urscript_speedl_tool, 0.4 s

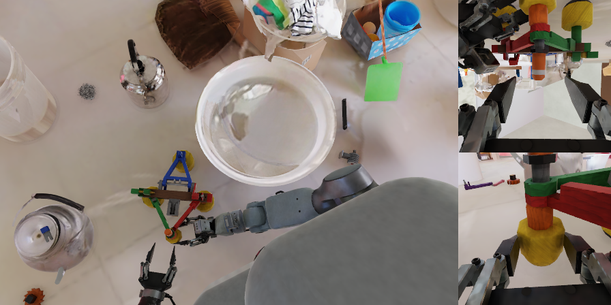R -187 1145 78, -95 27 -17, -18 0 98, 50. L -196 1026 35, 13 32 94, -99 -1 13, 59. Camera 1198, 0 95 31, 100 0 0

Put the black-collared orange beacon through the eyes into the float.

speedl(in_tool([0.000, 0.000, 0.000, 0.00, 0.00, 0.00]), a=5) # right
rq_move(234) # right
speedl(in_tool([-0.002, 0.000, 0.000, 0.00, 0.00, -0.01]), a=5) # left
rq_move(103) # left
